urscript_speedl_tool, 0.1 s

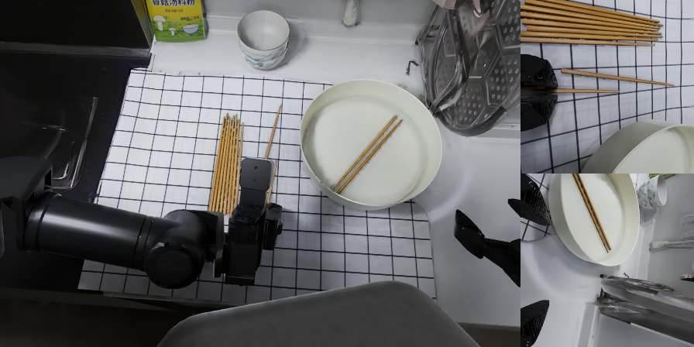R 387 643 204, -15 57 81, 98 -2 20, 92. L 14 756 234, 17 83 54, 98 -8 -20, 9. Camera 771, 0 93 38, 100 0 0

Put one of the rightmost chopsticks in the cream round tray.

speedl(in_tool([0.000, 0.000, 0.000, 0.00, 0.00, 0.00]), a=5) # right
rq_move(0) # right
speedl(in_tool([0.014, 0.004, -0.010, 0.02, 0.02, 0.01]), a=5) # left
rq_move(255) # left
